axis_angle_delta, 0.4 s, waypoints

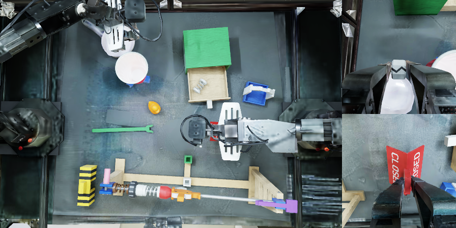R -9 -172 104, -1 2 -100, 100 -3 -1, 8. L 287 103 135, 7 -48 -88, -100 -8 -3, 19. Camera -9 -22 846, 7 2 -100, 1 -100 -2

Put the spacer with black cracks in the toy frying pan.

right position: 0.6 -0.4 -5.1; rotation: -0.92 -0.15 -0.36 1.3; gripper: 0.0
left position: 3.7 6.8 -6.8; rotation: -0.12 0.22 -0.97 7.0; gripper: 0.0
